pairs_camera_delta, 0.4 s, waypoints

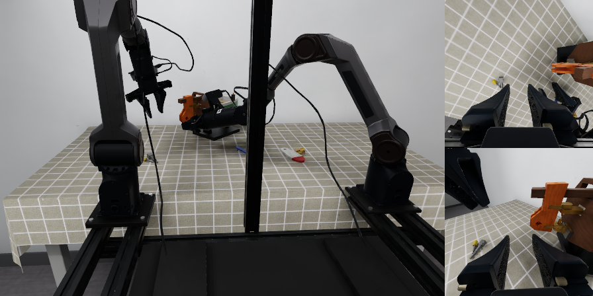R -109 -81 954, -82 9 57, 52 -31 80, 40. L -214 -117 900, 8 81 59, 78 -42 47, 32. Camera 375, 0 -93 -37

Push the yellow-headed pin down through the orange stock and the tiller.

R: position x=+0 y=+0 z=+0 grip=+1 | L: position x=-24 y=+54 z=-17 rotation rx=-9.0 ry=-17.3 rz=-9.6 grip=-11
